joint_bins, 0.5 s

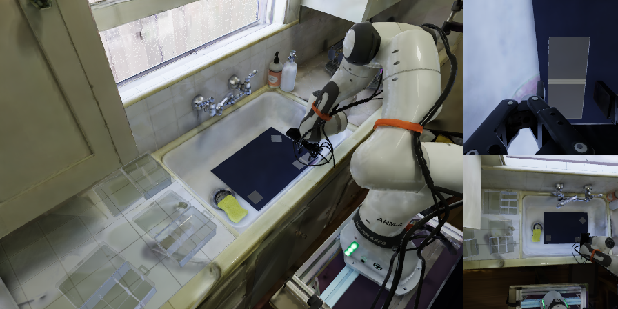R joints -45 53 5 -118 -26 172 76, 421 -312 -124, 1 -1 -100, 100 -6 1, 56. Camera -49 565 868, 51 -46 -73, -67 -74 0

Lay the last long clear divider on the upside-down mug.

129 136 126 134 128 131 128 163
